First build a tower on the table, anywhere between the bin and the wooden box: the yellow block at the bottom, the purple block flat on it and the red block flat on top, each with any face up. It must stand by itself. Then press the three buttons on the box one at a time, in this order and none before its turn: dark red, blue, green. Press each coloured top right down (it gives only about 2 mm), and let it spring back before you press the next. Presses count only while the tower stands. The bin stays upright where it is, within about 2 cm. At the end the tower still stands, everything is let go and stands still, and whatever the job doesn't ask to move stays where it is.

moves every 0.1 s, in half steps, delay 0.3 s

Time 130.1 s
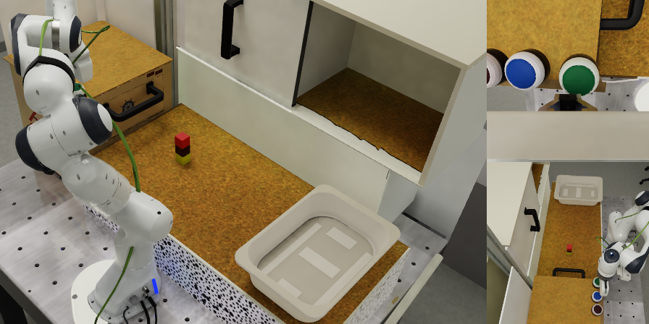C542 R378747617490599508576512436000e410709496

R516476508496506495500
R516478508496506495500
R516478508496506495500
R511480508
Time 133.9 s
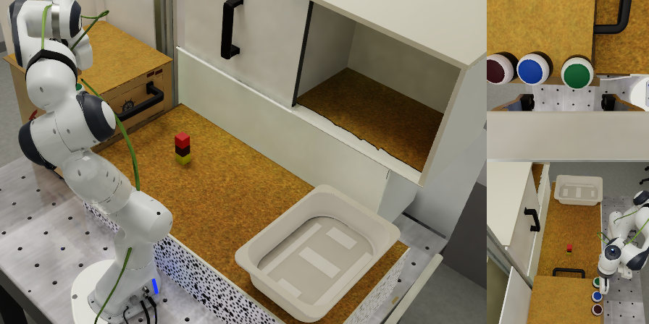C542 R379741618493599507574510434079e412708499

hold
hold
hold
hold
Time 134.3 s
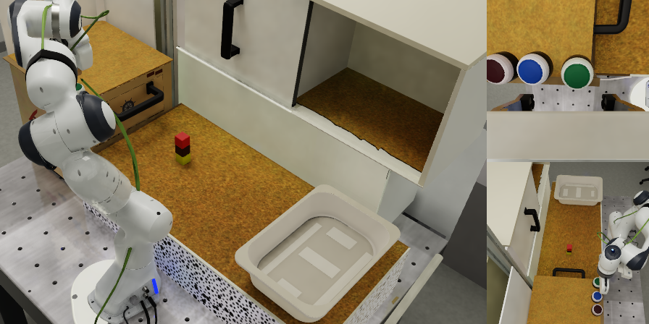C542 R379741618493599507575510434079e412708499

hold
hold
hold
hold
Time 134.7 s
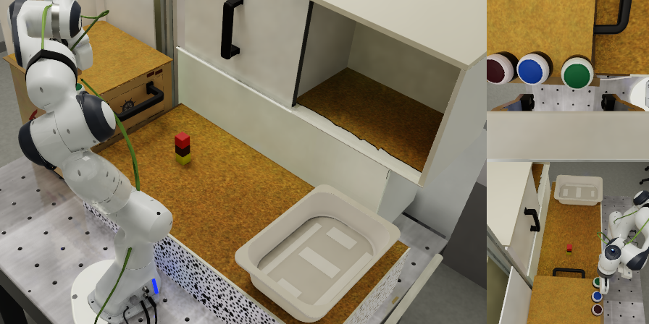C542 R379741618493599507575510434079e412708499

done
